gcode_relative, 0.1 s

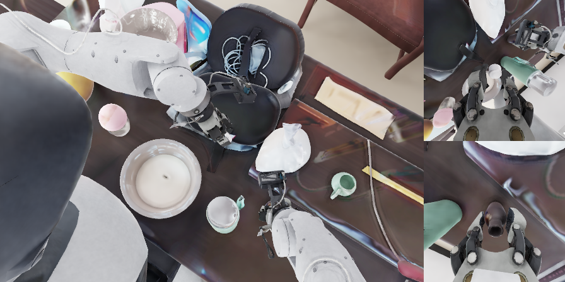R 342 -289 60, 28 23 -93, 64 -77 0, 49. L 387 -85 252, 7 -46 -88, -57 -74 34, 28. Camera 151 -205 1007, 27 17 -95, 55 -84 0

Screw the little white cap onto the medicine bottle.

T1 G91 G1 X0.0 Y0.3 Z-1.3 A0.0 B0.0 C0.0 S6.1
T2 G91 G1 X-0.1 Y0.0 Z0.3 A0.0 B0.0 C0.0 S0.0
